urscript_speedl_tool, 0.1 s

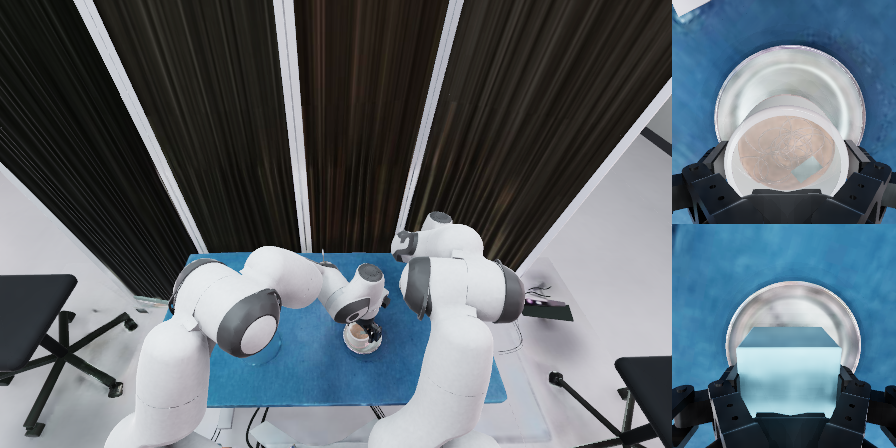R 343 1021 716, -1 100 -1, 95 1 31, 61. L 110 1039 508, -1 100 -3, 75 -2 -66, 82. Camera 1089, 2 71 70, 100 -3 0

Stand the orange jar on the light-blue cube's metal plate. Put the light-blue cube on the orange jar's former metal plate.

speedl(in_tool([0.000, 0.001, 0.029, 0.00, 0.00, 0.00]), a=5) # right
rq_move(193) # right
speedl(in_tool([0.000, 0.000, 0.000, -0.01, -0.01, 0.03]), a=5) # left
rq_move(127) # left
